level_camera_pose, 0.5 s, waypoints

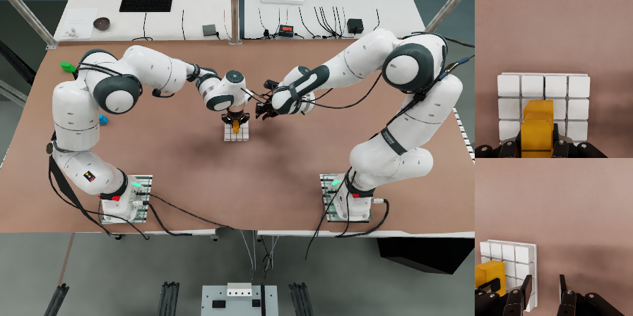R 113 1029 664, -42 91 0, 91 42 0, 37. L -13 1048 627, 0 100 0, 100 0 4, 32. Camera 1109, 0 92 39, 100 1 0
R528757416458591500591542500037 L497762407500600500600500504032

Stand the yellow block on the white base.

L498764407500600500600500503072
